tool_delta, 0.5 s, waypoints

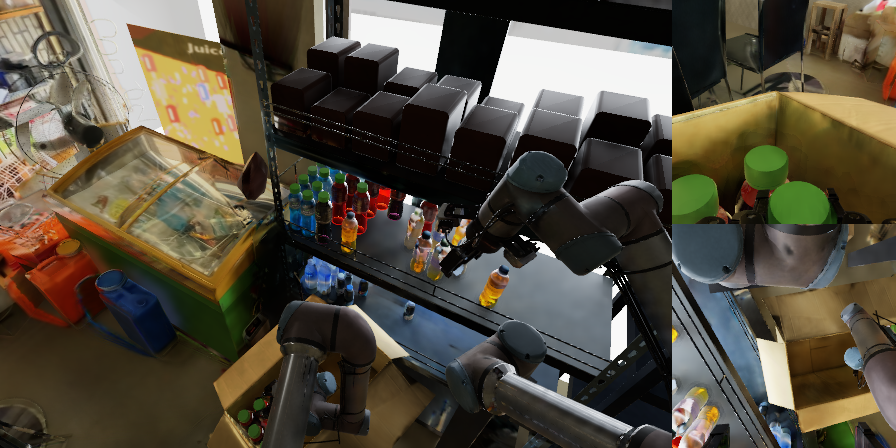R 274 621 546, -14 96 23, -84 1 -55, 88. L -280 1394 545, -82 57 -1, -7 -8 99, 41. Camera 1055, 0 67 74, 100 0 0

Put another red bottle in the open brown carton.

R500500500500500500500 L496498504500500500517
